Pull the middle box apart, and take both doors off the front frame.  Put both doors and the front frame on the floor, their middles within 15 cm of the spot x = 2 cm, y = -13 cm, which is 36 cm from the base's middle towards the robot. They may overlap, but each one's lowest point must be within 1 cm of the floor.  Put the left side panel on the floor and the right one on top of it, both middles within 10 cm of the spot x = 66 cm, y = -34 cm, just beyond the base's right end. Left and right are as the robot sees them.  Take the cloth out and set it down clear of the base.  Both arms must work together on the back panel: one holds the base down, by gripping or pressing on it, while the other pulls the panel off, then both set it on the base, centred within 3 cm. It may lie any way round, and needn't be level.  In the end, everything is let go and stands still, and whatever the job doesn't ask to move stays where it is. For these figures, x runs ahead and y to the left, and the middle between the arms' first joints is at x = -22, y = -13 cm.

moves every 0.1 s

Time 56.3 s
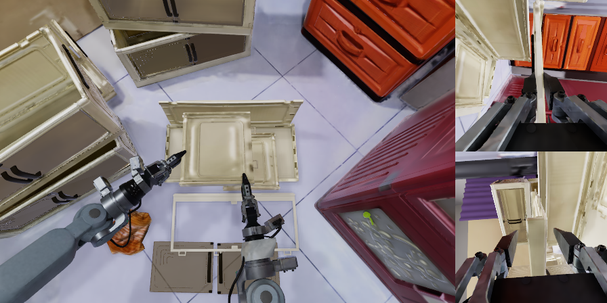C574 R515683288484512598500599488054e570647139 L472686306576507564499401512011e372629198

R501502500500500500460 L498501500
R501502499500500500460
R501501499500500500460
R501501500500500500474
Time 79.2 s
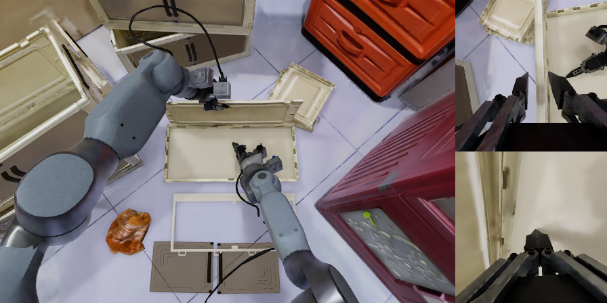C574 R508753334468568566527573438000e547643214 L506700348553583517502518402022e440601258

R509522480495500497500 L500499501500500500472
R509522480495500497500 L501499501500500500486
R509522480495500497500 L501499501500499499486
R509522480495500497500 L501499501501499499486e495500500
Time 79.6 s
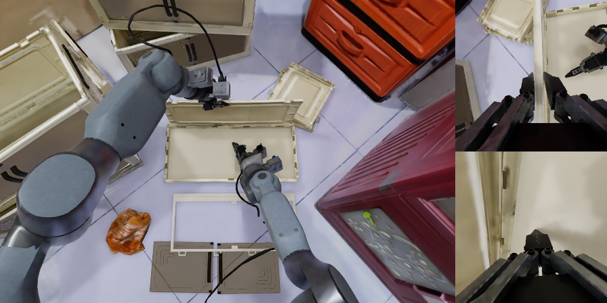C574 R508753334468568566527573438000e547643214 L506700348553583516502518402015e441601258

R509522480495500497500 L503495504
R509522480495500497500 L505490506e515500499
R509522480495500497500 L505486508
R509522480495500497500 L505482508e503493502
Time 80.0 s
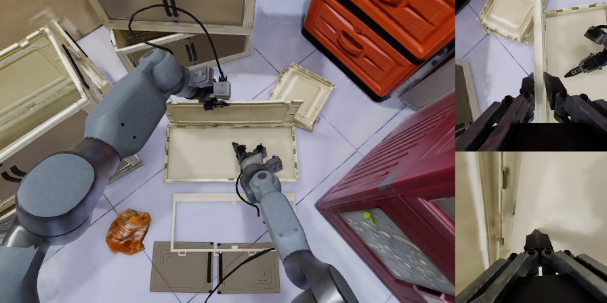C574 R508753334468568566527573438000e547643214 L506700348552584516502517402015e440601259

R509522480495500497500 L505479509
R509522480495500497500 L505476509e492489504
R509522480495500497500 L503477511
R509522480495500497500e504500499 L503475512e494490504
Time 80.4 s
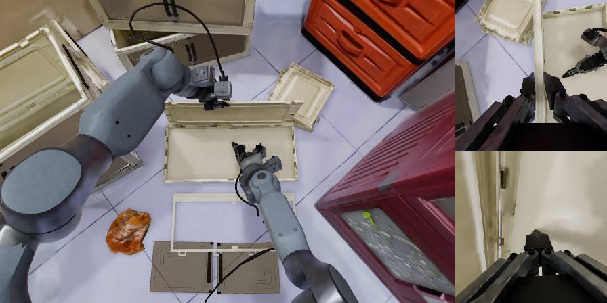C574 R507753335468568566526574438000e547643214 L506698346552584515501516401014e437599259

R511523479495500497500e505500500 L504474512502500498490
R512524479495498496500 L505472513502500497490
R513524479495499496500 L506472514503499497490
R514525479494500496500 L507474515503499497490
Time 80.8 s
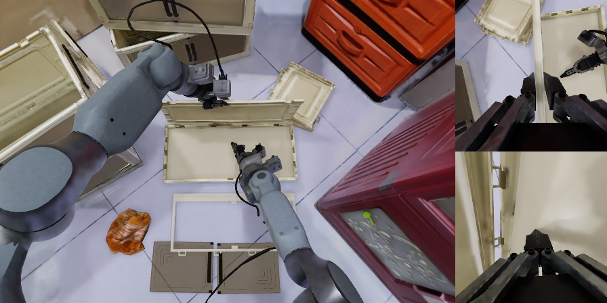C574 R507753334467568566527574438000e547643215 L506694348552584515501517401012e435597260

R513524479495501496500 L507478514503499497490
R512522481495501497500 L502493505501499499491
R512522480495500497500 L501498500500500500491
R512522480495500497500 L501497501500500500491
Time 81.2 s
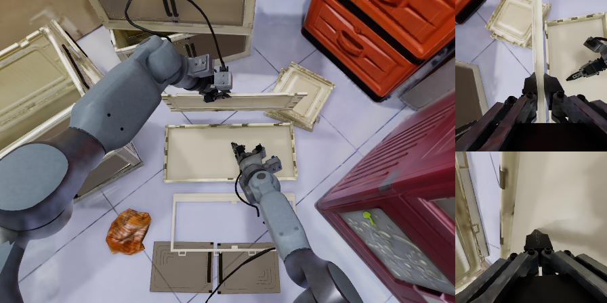C574 R507753334468568566527574438000e548643215 L507691350553583517502518402010e435595261

R512522480495500497500 L501497501
R512522481495500497500 L501497502
R512522481495500497500 L501497502
R512522480495500497500 L501497502
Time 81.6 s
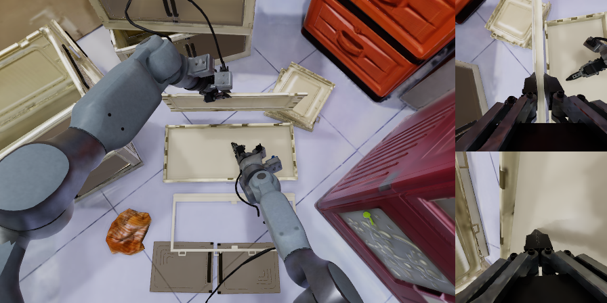C574 R507753334468568566527574438000e548643215 L507691350553583517502518402010e436595261

R512522480495501497500 L500497501
R512522480495501497500 L500497501
R512522480495500497500 L500497501
R512522480495500497500 L500497502
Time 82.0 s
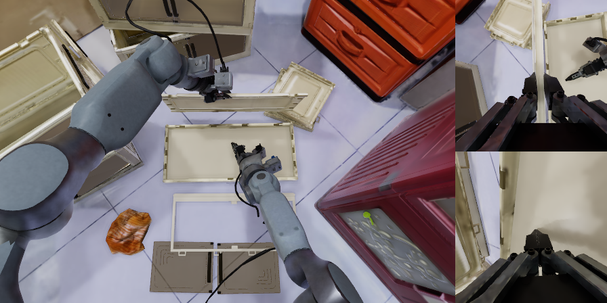C574 R507753334468568566527574438000e548643215 L507691349553583516502518402010e435595261

R512522481495500497500 L500497503
R512522481495500497500 L500497503
R512522480495500497500 L500497502
R512522480495500497500 L501497501
